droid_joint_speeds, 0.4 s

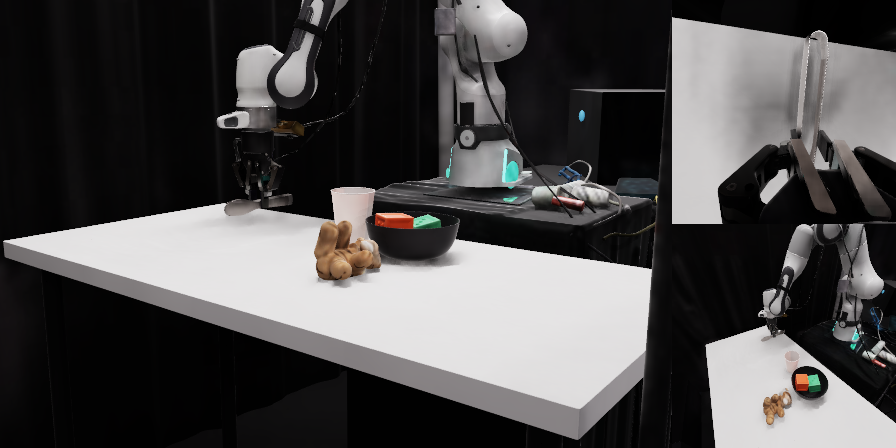R joints -25 28 -12 -132 15 160 -58, 401 -328 47, 0 0 -100, -15 99 0, 27. Camera 1541 943 325, -73 -66 -19, -67 74 -1

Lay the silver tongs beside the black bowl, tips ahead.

[-0.01, -0.01, 0.01, 0.00, -0.02, 0.00, 0.01, 1.00]
